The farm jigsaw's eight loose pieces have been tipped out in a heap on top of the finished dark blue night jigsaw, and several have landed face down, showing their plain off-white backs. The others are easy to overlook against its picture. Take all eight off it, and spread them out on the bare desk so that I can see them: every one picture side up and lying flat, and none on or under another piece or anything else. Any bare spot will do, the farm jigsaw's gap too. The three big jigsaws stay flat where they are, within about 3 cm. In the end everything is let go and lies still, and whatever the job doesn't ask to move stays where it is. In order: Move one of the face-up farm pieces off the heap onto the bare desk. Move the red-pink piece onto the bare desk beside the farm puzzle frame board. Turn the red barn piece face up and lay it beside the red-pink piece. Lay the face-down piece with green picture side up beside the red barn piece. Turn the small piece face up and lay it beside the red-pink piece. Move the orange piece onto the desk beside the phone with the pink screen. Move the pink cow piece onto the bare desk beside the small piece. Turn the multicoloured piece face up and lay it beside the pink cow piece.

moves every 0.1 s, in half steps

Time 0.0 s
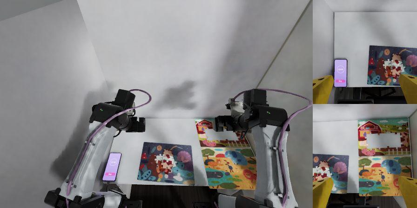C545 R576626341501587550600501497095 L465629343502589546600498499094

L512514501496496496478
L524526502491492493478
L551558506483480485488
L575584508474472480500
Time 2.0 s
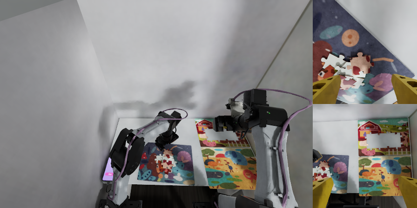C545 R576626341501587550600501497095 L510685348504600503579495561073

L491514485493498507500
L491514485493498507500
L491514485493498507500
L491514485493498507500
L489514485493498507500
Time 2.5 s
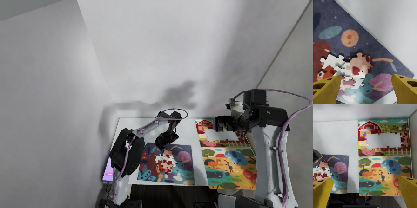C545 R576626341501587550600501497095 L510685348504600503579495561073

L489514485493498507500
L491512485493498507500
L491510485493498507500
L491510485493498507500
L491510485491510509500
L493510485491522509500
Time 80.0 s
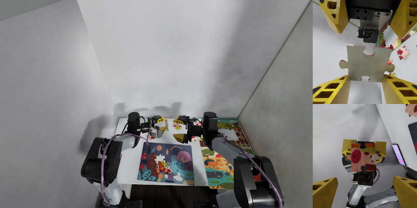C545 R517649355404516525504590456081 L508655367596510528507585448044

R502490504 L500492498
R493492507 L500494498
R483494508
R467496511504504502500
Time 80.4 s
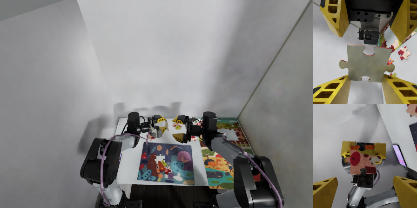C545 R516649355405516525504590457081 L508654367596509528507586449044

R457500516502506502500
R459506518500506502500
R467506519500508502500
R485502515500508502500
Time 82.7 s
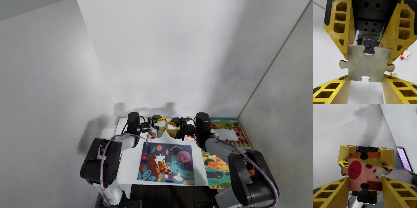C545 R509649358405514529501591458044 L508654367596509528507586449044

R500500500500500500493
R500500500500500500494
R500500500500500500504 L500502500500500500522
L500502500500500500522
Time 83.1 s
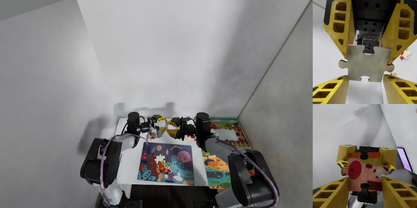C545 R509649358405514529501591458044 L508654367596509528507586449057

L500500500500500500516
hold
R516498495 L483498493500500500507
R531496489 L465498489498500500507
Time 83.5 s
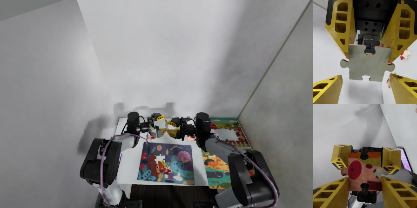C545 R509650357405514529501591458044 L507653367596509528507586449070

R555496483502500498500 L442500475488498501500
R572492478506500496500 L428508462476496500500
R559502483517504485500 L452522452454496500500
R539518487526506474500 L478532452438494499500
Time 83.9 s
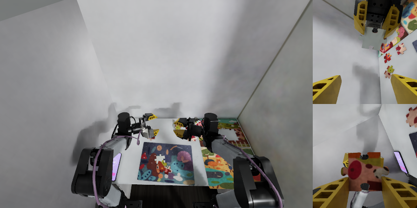C545 R519650357407517534502592460044 L496650363594511532510582443072

R524544498533508459500 L500546448414488499500
R523562510539514444500 L505558445396482501500
R528574520546512426500 L507568441380472506500
R528580526553510413500 L509574437370466511500
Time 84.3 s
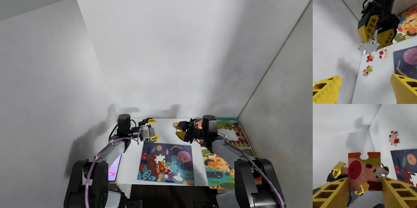C545 R522660359416533543524594475044 L497654355591525532515551416072

R533584529553500397500 L506574433365456520500
R537582537555492387500 L502570434364450528500
R540582543550482379500 L500570428369442537500
R544588540542474376500 L496574424371436545500
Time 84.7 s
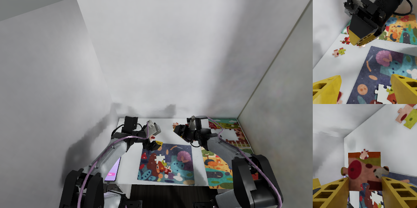C545 R524673363438560551569573498044 L499660346581553526531499405072

R547588534532468379500 L489576421380430556500
R549582530526464381500 L485572421391428564500
R546580526519464396500 L480570425408426570500
R542582522514464410500 L476576428418424575500
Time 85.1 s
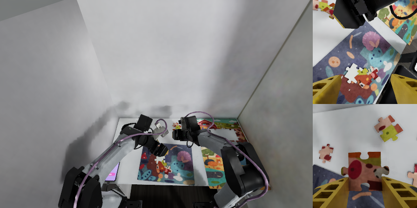C545 R527687367467580550594527520044 L502667334557581513561469427072

R536576517508474435500 L472570432434426576500
R527566514506482455500 L471560438450430577500
R515542515508488475500 L469550448466438571500
R509528513509492485500 L470542456476444566500
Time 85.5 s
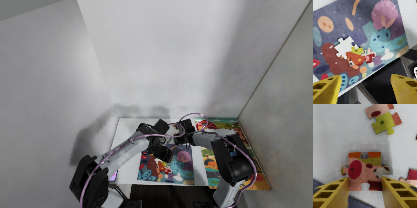C545 R531698368480585549596506529044 L502673324525597502586478454072

R505516508505494492500 L471546466485454558500
R503506506504496496500 L474550474492462549500
R500500504 L475556484495474537500
L477560492498482526500
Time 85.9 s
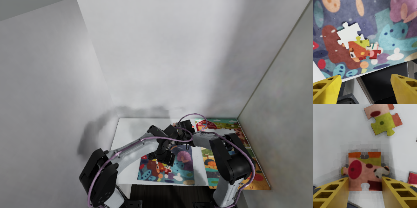C545 R531700369481584550595504530044 L501679321508600500594492468072

L479560494498488520500
L484556495497494516500
L490540497499496512500
L492530497499498510500
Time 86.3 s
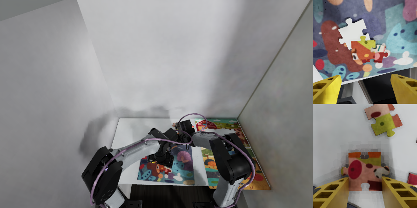C545 R531700369481584550595503531044 L500684321505600500596495472072

L490524495499498510500
L489522493499500510500
L487522491497500512500
L487520491497500512500
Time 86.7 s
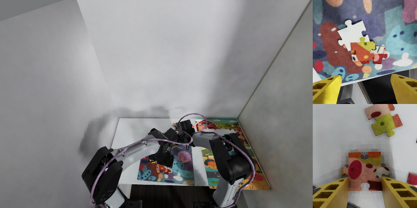C545 R531700369481584550595503531044 L501684321506600500596495472072

L487520491497500512500
L487520491497500512500
L487520491497500512500
L487520491497500512500
L487520491497500512500
L487518493497500510500
L490512495499500508500
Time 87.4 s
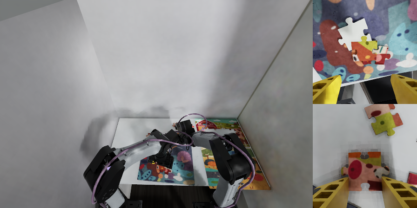C545 R531700369481585550595503531044 L500686321502600500596498472072

L494506499
L496502498
L496502498
L496502498
L496502496
L496502496
L498502498
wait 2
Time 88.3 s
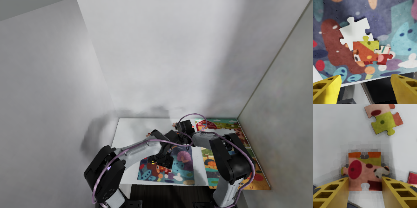C545 R531700369481585550595503531044 L499686321501600500596499472072

R500498502502500500519 L498502498498510500500
R500498500500500500519 L498502500498522500500
R500498502500500500513 L496502504498552502500
L495500506498576502500
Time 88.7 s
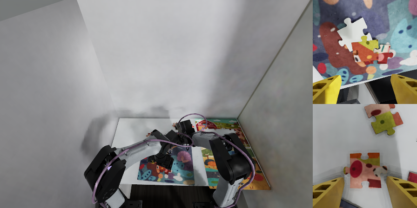C545 R531700369481585550595503531061 L499687321500600500592500460072

L495500508500604502500
L495496512500624500500
L493496517500638500500
L492496519500646500500
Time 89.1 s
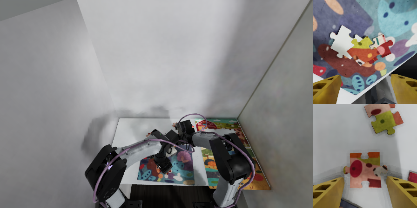C545 R531700369481585549595503531061 L498687321499600500556500417072

L494508519500644500500
L496518518498638500500
L498536518498620500500
L497550514498602500500
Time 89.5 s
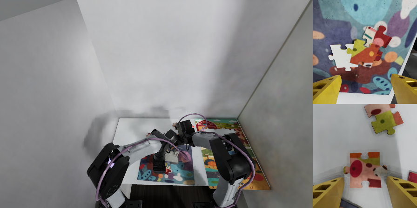C545 R531700369481585549595503531061 L497691324497600500497500400072

L499556512500572498500
L503554512500546496500
L507544513501526494500
L507534513501514492500
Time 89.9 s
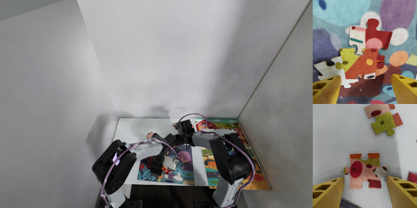C545 R531700369481585550595503531061 L496699324496600500474499403072

L507524511501508492500
L505520510501504494500
L504518506
L504520506
L503512506
L503504506
L503504506
L504504506
L504504506
L503504506
L503504506
L504504506
L504504506
L503504506
L503504506
L503504506
L503504506
L504504506
L503504506
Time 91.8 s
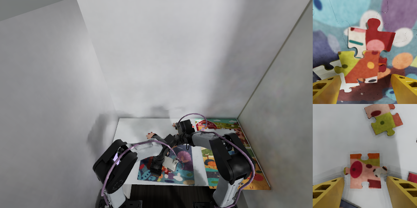C545 R531700369481585550595503531061 L496700324496600500472499404072

L503504506500502496465
L504504506500502496464
L502504500498502496480
L500504498496502496493
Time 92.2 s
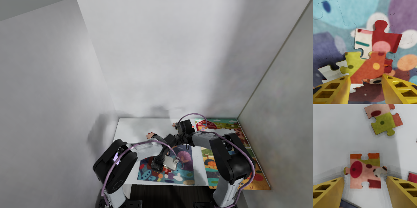C545 R531700369481585550595503531061 L497700326498600502472502404044

L500504498496502496493
L500504498496502496493
L500504498
L500504498
L500504498
L500502498
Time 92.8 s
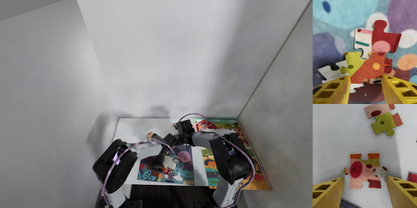C545 R531700369481585550595503531061 L497700326499600501472501404044

L500502498
L500502498
L500504498
L500502498
L500502498
L500504498
L500502498
L500502498
L500502498
L500484496
L500464498
R500480500502500500511 L492434497
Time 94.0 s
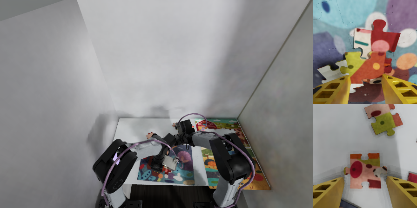C545 R531700369481585550595503531064 L496700325498600500471500404044

R500458500502500500511 L484406495500498500490
R488424475488510505506 L443408491504490498490
R476392452479518512500 L400426480504482500504
R451396398455538516500 L346462465502474504500
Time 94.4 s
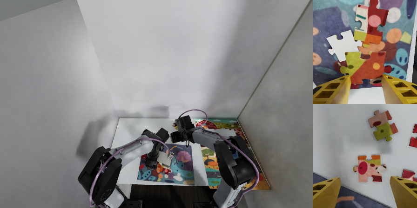C545 R528689368480586548596507528072 L486689325500600503479503402043

R435424347433556518500 L318488455499472506500
R429466299414576509500 L322512457501476506490
R437488275403592496500 L336526466503482506490
R454500289416596481500 L388542477504494506504
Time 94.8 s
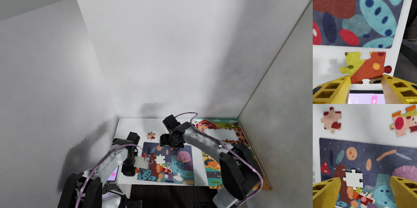C545 R510679344482596522598519498072 L457693317498600499501499400043

R470504314429596470500 L431548494506502503500
R501534367449578466500 L473538510508510503500
R521548414465560469500 L490528519510510501490
R532544455482540477500 L496512522510506501490
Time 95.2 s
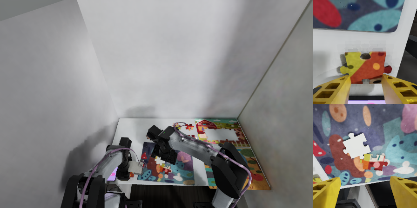C545 R504682326495600502594505466072 L451700315497600499499499400043

R532540475490526483500 L498504518508504501504
R529530482493516487500 L499496514508502501500
R523520486495510488500 L499494510
R521514488497506490500 L499494506504500502490
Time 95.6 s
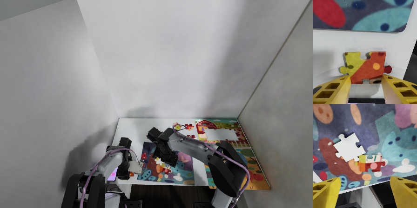C545 R505685325498600500591502459072 L451701317498600502498502400043

R521512486497506490500 L498494504
R523512486495504490500 L498494504502500502504
R523510486495504490500 L498494504
R523510486495504490500 L498492504
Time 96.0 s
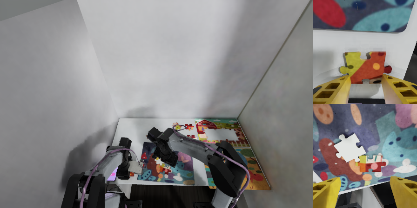C545 R505685325497600500591503459072 L451701317498600502498502400043

R523510484495504490500 L498492504502500502490
R523510484495504490500 L498492504
R523510486495504490500 L498492504502500502504
R523510486495504490500 L498492504
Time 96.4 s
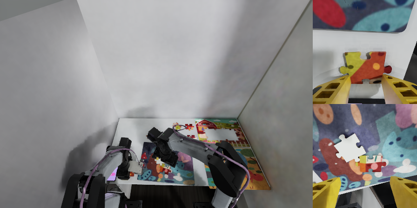C545 R505685325497600500591503459072 L451701317498600502498502400043

R523510484495504490500 L498492504
R523510484495504488500 L498492504502500502490
R523510484495504488500 L498492504
R523510486495504490500 L500494504502500502504
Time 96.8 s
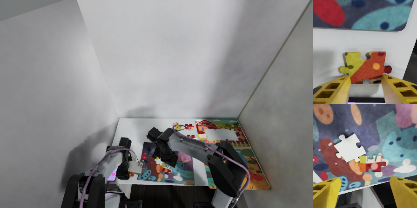C545 R505685325497600500591503459072 L451701317497600502498502400043

R523510486495504490500 L501494506
R523510486495504490500 L500496504
R523510484495504490500 L500496504502500500490
R523510484495504488500 L502496504
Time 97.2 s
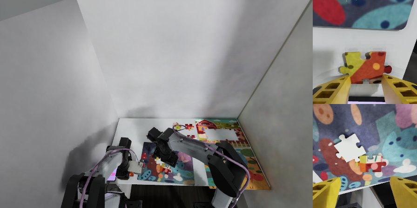C545 R505685325497600500591503459072 L450701317496600502498502400043

R523510484495504488500 L502496504502500500504
R523510486495504490500 L502496504
R523510486495504490500 L502496504
R523510486495504490500 L502496504502500500490
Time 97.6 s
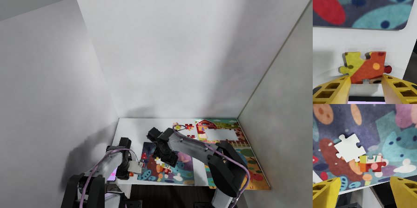C545 R505685325497600500591503459072 L450701317496600502498502400043

R523510484495502488500 L502496504
R523510484495502488500 L502496504502500500504
R521508488497502490500 L502496504
R519508488497502490500 L500496504
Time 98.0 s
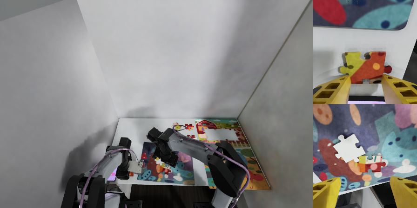C545 R505685325498600500591502458072 L450700317496600502498502400043

R519508488497502492500 L500498504502498500490
R517508489497502492500
R517508489497502492500 L500500502500498500504
R515504489497502492500
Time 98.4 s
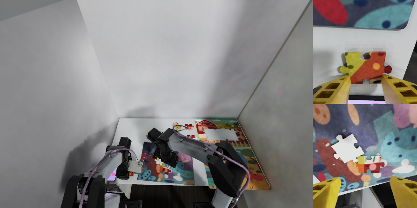C545 R506686324498600500591501458072 L450700317496600503498503400043

R515504489497502492500
R510514479497502492500 L500500502500498500518
R503524470499502492500 L500498500500498500518
R496542458499502492500 L500500500500500500512
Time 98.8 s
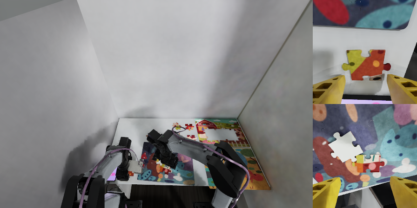C545 R505688322499600500591500459072 L450700318496600503498503400060

R490554453501502494500
R493562468504504496500
R499566484504506496500
R504554498504506496500
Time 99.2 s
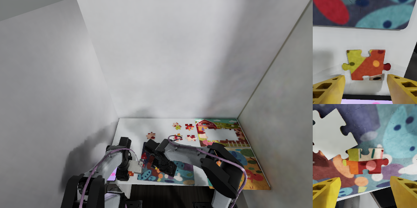C545 R504696317501600499591499460072 L450700318496600503498503400060

R504542502504504498500
R504530500
R506526497
R510522495
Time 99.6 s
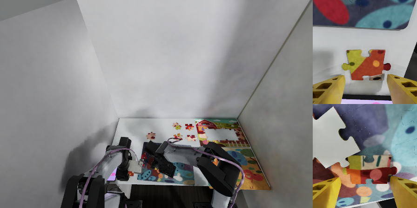C545 R503700318499600501591501459072 L450700318496600503498503400060

R511522493499502494500
R511512493499502492500
R511504493499502492500
R511504493499502492500
R511504493499502494500
R511504493499502494500
R511506493499502494500
R511506493499502494500
R511506493499502494500
R513506493499502494500
R511506493499502494500
R511504493499502494500
R511506493499502494500
R511506493499502494500
R513506493499502494500
R511504493499502494500
R511504493499502494471
R511506493499502494471
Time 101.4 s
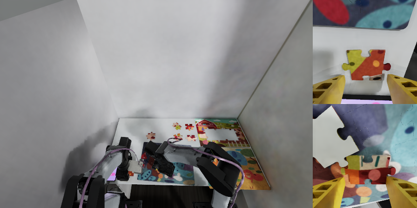C545 R503700318499600501591501459054 L450700318496600503498503400060

R511506493499502494484
R513504493499502494494
R513506493497502492494
R513506493497502492494
R513504493497502492504
R511504493499502494500
R511504493499502494500
R512504495499502494500
R511506493499502494500
R513506493497502494500
R513504493497502492500
R513504493497502492500
R513506493499502494500
R511504493499502494500
R511504493499502494500
R513506493497502492500
R513506493497502492500
R513488493499502494500 L500482502
R511470493499502494500 L500464502
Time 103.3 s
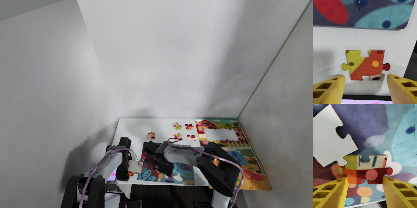C545 R503700318499600501591501458049 L450700317496600502498502400060

R512440499499500494500 L501428512504488498500
R510412505 L502396526508478497500
R516414543500492496500 L502390550513452491500
R524432572499482494500 L503400564513428487500
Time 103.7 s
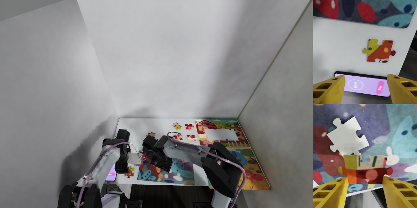C545 R500691320498600502591503459049 L451687323497600509505509401060

R538464615497470492500 L503418582514400477500
R540494639495460488500 L505430600518382470500
R537514651493450489500 L508432614521370462500
R531516656495446490500 L509430624524366458500
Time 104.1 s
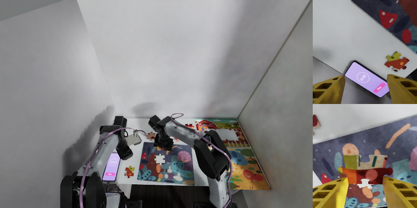C545 R504688349498600504596503471049 L451674339501598519560514421060

R526524638495446492500 L508430622526372454500
R522536619494448495500 L508434620526380454500
R520550569491458493500 L506448596521404460500
R517558533489470493500 L505458580517424466500
